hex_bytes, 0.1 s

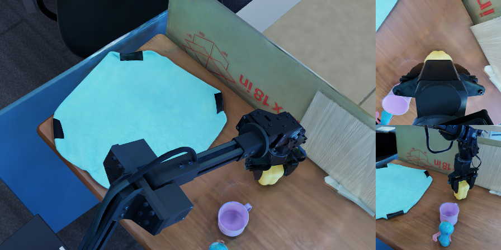R 146 783 339, 1 100 1, 99 -1 16, 42. Camera 830, 0 88 48, 100 0 0

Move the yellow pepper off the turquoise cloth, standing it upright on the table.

8028067FB80080080061C
